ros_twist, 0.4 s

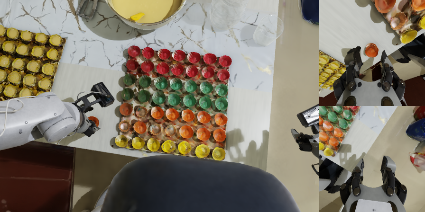R 349 -352 152, 52 29 -81, 57 -82 7, 52. L 285 263 62, 13 -12 -98, -70 -72 0, 53. Camera 184 29 980, 19 3 -98, 15 -99 0

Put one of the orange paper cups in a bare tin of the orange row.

right_twist: {linear: {x: 0.000, y: 0.000, z: 0.000}, angular: {x: 0.00, y: 0.00, z: 0.00}}
right_gripper: {position: 0.052}
left_twist: {linear: {x: -0.003, y: -0.002, z: -0.030}, angular: {x: 0.01, y: 0.01, z: 0.01}}
left_gripper: {position: 0.044}
